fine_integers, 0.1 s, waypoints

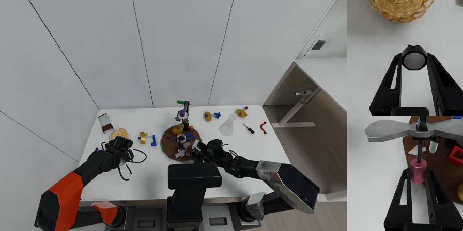R 229 -50 108, 39 74 -55, 85 -51 -9, 16. L 236 282 98, 44 10 -89, 40 -91 10, 26. Camera -75 21 831, 62 0 -79, -3 -100 -2
22864,-5021,10752,-20962,-11191,-10628,1551,23646,28218,9817,-29774,-6694,-7369,2612

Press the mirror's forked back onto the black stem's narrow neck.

22828,-4998,10753,-20936,-11322,-10637,0,23499,23411,11378,-30013,-4614,-10335,0
